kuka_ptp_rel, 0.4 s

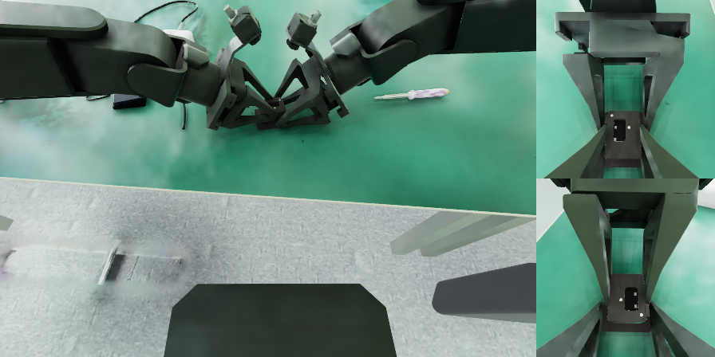R joints -90 32 109 -93 -74 37 11, 505 6 12, -15 80 -59, 98 18 0, 45. L joints 86 -44 -104 109 78 -13 -18, 502 26 24, 13 -82 -55, -99 -17 1, 29. Torso joints 200. Base. Camera 218 25 292, 50 1 -86, 0 -100 -1

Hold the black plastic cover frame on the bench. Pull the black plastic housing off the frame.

R: PTP_REL {A1 -0.13, A2 0.03, A3 0.11, A4 -0.25, A5 -0.09, A6 -0.19, A7 -0.01}
R: GRIP(29.7)
L: PTP_REL {A1 1.04, A2 -0.35, A3 0.53, A4 0.31, A5 1.26, A6 -0.39, A7 -1.05}
L: GRIP(13.7)
